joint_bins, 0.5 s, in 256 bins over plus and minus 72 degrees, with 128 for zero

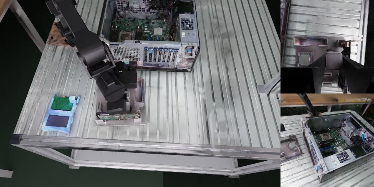R joints -17 124 115 -69 -18 -59, 462 -85 130, 27 25 -93, 69 -72 1, 25. Camera 710 -277 749, -31 34 -89, 74 67 0

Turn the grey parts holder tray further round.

128 127 127 129 128 128 172
